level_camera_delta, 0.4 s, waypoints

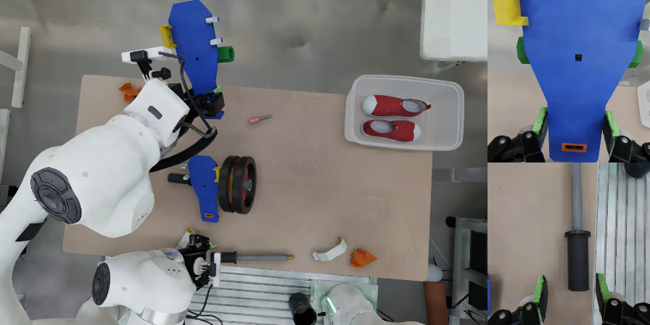R -91 740 -245, 47 87 -15, 4 -19 -98, 53. L -81 516 175, 39 71 58, 91 -40 -12, 59. Camera 819, 0 100 5, 100 0 0

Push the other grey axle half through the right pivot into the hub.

R495520488498503492499 L500500500500500500460
